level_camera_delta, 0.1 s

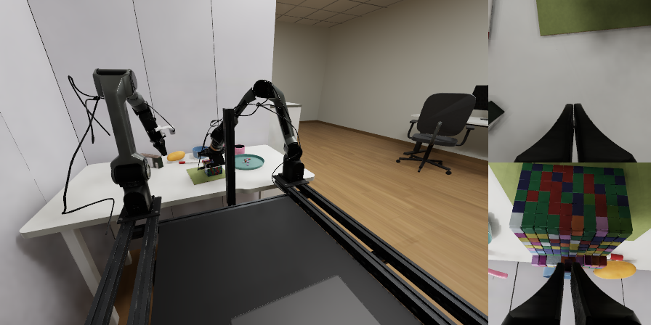R -170 355 893, -31 71 64, -89 3 -46, 6. L -392 308 841, 24 97 9, 42 -2 -91, 0. Camera 442, 0 39 92, 100 0 0

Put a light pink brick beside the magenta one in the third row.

R493493500500498503497 L500500500500500500500
